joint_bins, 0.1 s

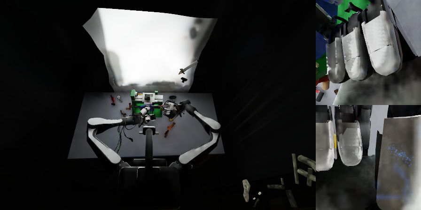R joints -21 -65 80 15 -56 75, 502 -104 132, 83 52 -22, 26 0 97, 14, tips 40 93 67, 43 53 72, 26 76 4, 40 74 -8, 53 73 -26. L joints 25 -80 60 -145 -48 26, 487 20 112, 100 -4 -2, -2 0 -100, 16, tips 37 -94 69, 36 -51 71, 20 -73 12, 33 -72 -2, 47 -71 -16. Camera -172 -18 1301, 51 -3 -86, -1 -100 2

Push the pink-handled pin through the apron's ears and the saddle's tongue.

127 128 130 133 128 123 0 128 128 128 128 128 128 128 128 128 128 128 128 128 128 128 128 128 128 127 127 128 0 128 128 128 128 128 128 128 128 128 128 128 128 128 128 128
